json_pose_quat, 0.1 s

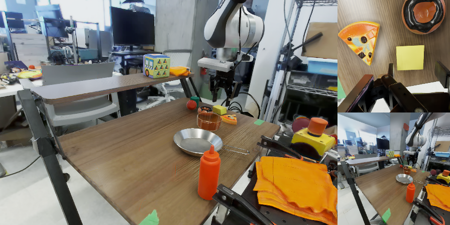R 588 -300 44, -1 -1 -100, 99 -15 -1, 62. Camera 256 412 292, 60 -70 -38, -74 -67 6
{"arm": {"position": [0.588, -0.300, 0.044], "rotation": [0.001, 0.759, 0.651, -0.009], "gripper": 0.062}}

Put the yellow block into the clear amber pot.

{"arm": {"position": [0.584, -0.295, 0.041], "rotation": [-0.002, 0.756, 0.654, -0.003], "gripper": 0.063}}
